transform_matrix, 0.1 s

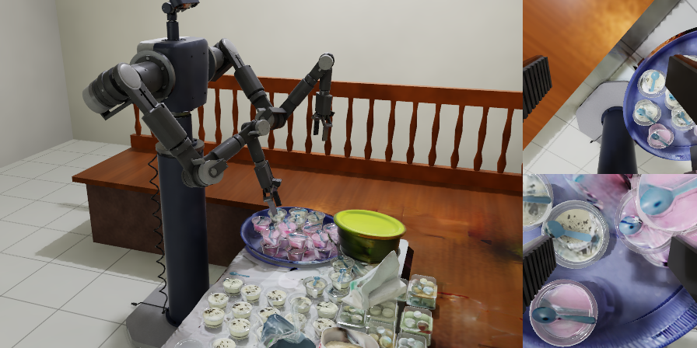R 385 40 139, 33 5 -94, 12 -99 -1, 73. L 458 406 337, -5 1 -100, 64 -76 -4, 75. Camera 936 -1681 945, -32 88 -34, 94 34 0
right matrix: 0.936 0.122 0.331 0.385 0.111 -0.992 0.052 0.040 0.335 -0.012 -0.942 0.139; gripper: 0.073
left matrix: 0.764 0.643 -0.055 0.458 0.644 -0.765 0.012 0.406 -0.034 -0.044 -0.998 0.337; gripper: 0.075

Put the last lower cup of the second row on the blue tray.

right matrix: 0.942 0.019 0.334 0.422 0.017 -1.000 0.008 -0.016 0.334 -0.002 -0.942 0.139; gripper: 0.075
left matrix: 0.765 0.642 -0.053 0.457 0.643 -0.765 0.012 0.405 -0.033 -0.043 -0.999 0.335
